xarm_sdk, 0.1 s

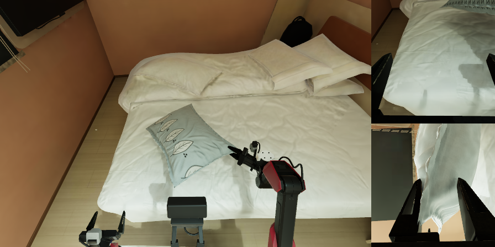R 445 -204 261, 59 81 -1, 1 -2 -100, 37. L 127 337 262, 100 3 -8, 3 -100 -7, 106. Camera -54 -6 1019, 67 4 -74, 2 -100 -3
right.set_servo_cartesian([445.3, -204.1, 261.0, -90.7, -0.9, -35.9])
right.set_gripper_position(300)
left.set_servo_cartesian([126.8, 337.0, 261.9, -138.7, -84.1, -39.5])
left.set_gripper_position(846)

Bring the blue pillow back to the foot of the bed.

right.set_servo_cartesian([444.5, -195.9, 212.8, -94.7, 0.6, -35.4])
right.set_gripper_position(0)
